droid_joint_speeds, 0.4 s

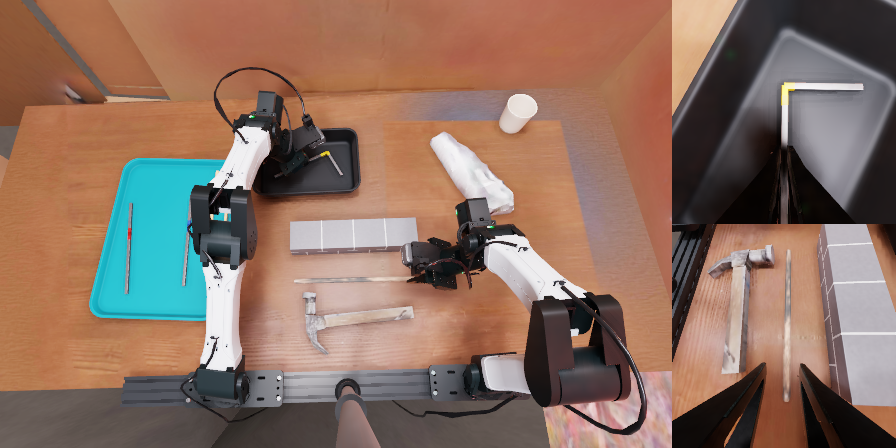R joints 4 89 43 -43 -40 -85, 227 -131 69, -2 64 -77, 100 -1 -4, 34. L joints -7 149 126 -52 22 52, 541 113 23, 19 -41 -89, -89 -46 2, 7. Camera 30 30 913, 35 0 -94, -3 -100 -1

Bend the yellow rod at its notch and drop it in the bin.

[-0.01, 0.00, -0.01, 0.00, -0.01, -0.01, 0.63, 0.00, -0.01, -0.01, 0.01, 0.00, 0.00, 1.00]
